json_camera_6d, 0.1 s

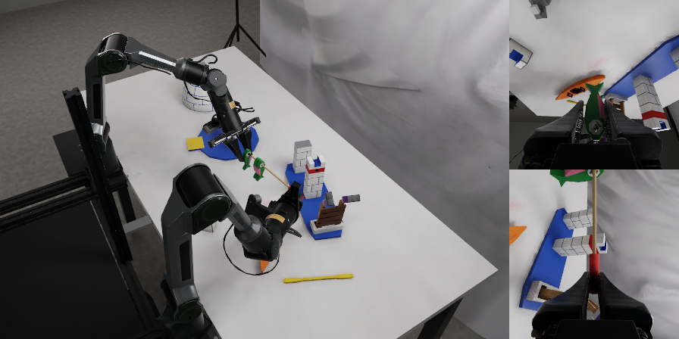R 103 68 1164, 40 -44 80, 25 -79 -56, 11. L -28 -43 1288, 39 89 22, 77 -45 46, 25. Camera 1009, 0 -73 -69
{"right": {"position": [0.103, 0.068, 1.164], "rotation": [-0.883, -0.423, 0.204, 0.250, -0.791, -0.559], "gripper": 0.011}, "left": {"position": [-0.028, -0.043, 1.288], "rotation": [-0.510, 0.006, 0.860, 0.768, -0.448, 0.458], "gripper": 0.025}}

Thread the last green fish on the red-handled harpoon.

{"right": {"position": [0.103, 0.068, 1.164], "rotation": [-0.882, -0.424, 0.204, 0.251, -0.790, -0.559], "gripper": 0.000}, "left": {"position": [-0.022, -0.040, 1.285], "rotation": [-0.504, 0.001, 0.864, 0.768, -0.456, 0.449], "gripper": 0.014}}
